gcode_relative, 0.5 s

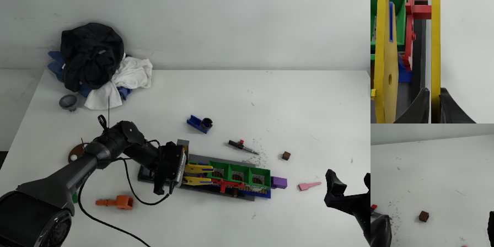R 235 -324 261, 90 -11 -43, -12 -99 1, 71. L 299 31 110, -13 -63 -77, -98 19 1, 6. Camera 18 25 774, 57 0 -82, 0 -100 0

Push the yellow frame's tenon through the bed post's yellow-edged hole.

T1 G91 G1 X0.0 Y0.0 Z0.0 A0.0 B0.0 C0.0 S72.0
T2 G91 G1 X5.4 Y-1.0 Z0.8 A0.0 B0.0 C0.0 S0.0
